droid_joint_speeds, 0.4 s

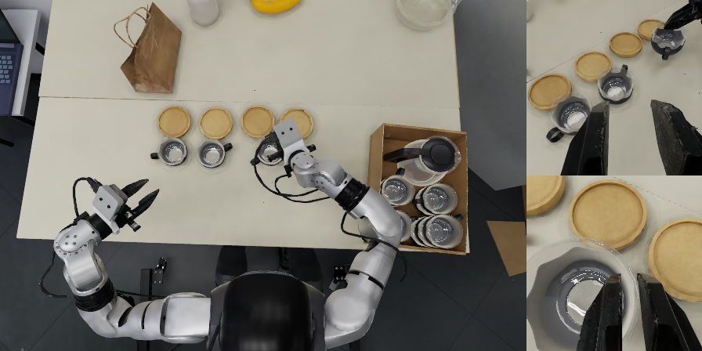R joints -73 -39 60 8 97 41 -32, 378 -25 82, 60 34 -73, 49 -87 0, 8. L joints 7 60 57 -25 -38 58 -71, 232 251 213, 69 -58 -43, -64 -77 1, 26. Camera 142 1 896, 18 2 -98, 3 -100 -1

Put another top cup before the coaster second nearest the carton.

[0.01, 0.25, 0.02, 0.21, -0.16, -0.03, 0.06, 0.98, 0.00, 0.00, 0.00, 0.00, 0.00, 0.00, 0.00, 0.68]
